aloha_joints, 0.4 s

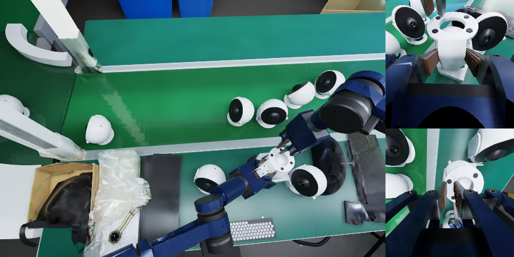R joints -1 53 -67 -76 -78 -63, 554 -312 167, -3 2 -100, -96 -27 2, 13. L joints 10 115 -31 -70 18 -22, 500 -268 119, 35 -70 -63, -89 -46 2, 46. Camera 367 1 780, 40 -2 -92, -3 -100 1
[0.178, 2.009, -0.549, -1.218, 0.310, -0.386, 0.60, -0.014, 0.928, -1.167, -1.327, -1.358, -1.107, 0.17]

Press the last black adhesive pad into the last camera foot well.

[0.180, 1.991, -0.582, -1.177, 0.314, -0.428, 0.82, 0.015, 0.912, -1.177, -1.314, -1.381, -1.103, 0.19]
